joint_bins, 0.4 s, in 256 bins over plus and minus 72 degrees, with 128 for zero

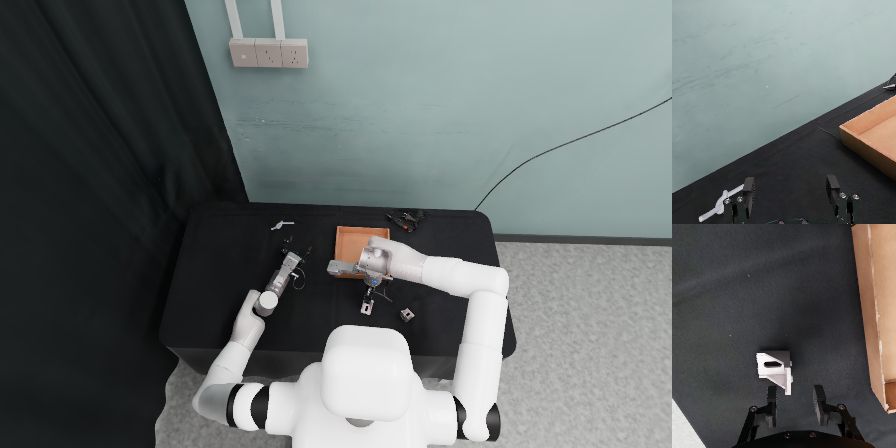R joints 99 14 -117 -85 78 64 20, 410 -45 74, 0 0 -100, 96 -27 0, 35. L joints -11 34 26 -81 -16 -6 0, 583 209 90, 94 -33 -11, -34 -89 -30, 70. Camera -115 44 1337, 54 2 -84, 5 -100 0

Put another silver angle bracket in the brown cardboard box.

128 122 117 132 138 117 121 124 128 128 128 128 128 128 128 255
